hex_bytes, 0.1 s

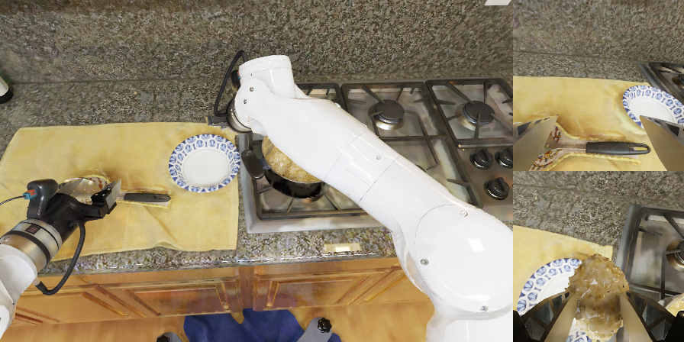R -40 576 512, -23 80 55, 95 7 29, 32. L -321 598 358, 16 42 89, 98 -15 -10, 85. Camera 770, 1 84 54, 100 -2 0

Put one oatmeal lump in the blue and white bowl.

80F78185984E7FF7B1FFF800800800800800800000
